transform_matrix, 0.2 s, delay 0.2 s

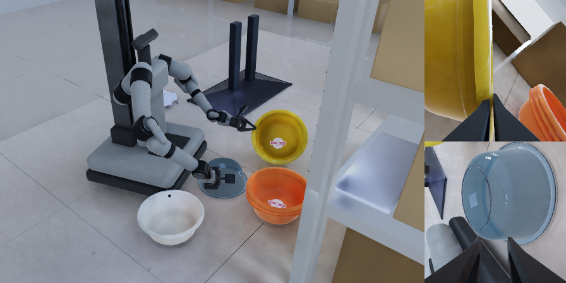R 376 -121 165, 1 82 -58, 18 -57 -80, 26. L 444 310 195, 99 1 -13, 10 -71 69, 3. Camera 830 -1457 1333, -28 78 -56, 94 34 0
right matrix: 0.984 0.180 0.010 0.376 0.096 -0.568 0.818 -0.121 0.153 -0.803 -0.576 0.165; gripper: 0.026
left matrix: 0.082 0.100 0.992 0.444 0.700 -0.714 0.014 0.310 0.709 0.693 -0.128 0.195; gripper: 0.003

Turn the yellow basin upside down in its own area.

right matrix: 0.984 0.180 0.010 0.376 0.096 -0.567 0.818 -0.121 0.153 -0.804 -0.575 0.165; gripper: 0.027
left matrix: 0.075 0.060 0.995 0.449 0.694 -0.720 -0.009 0.306 0.716 0.692 -0.096 0.205; gripper: 0.000
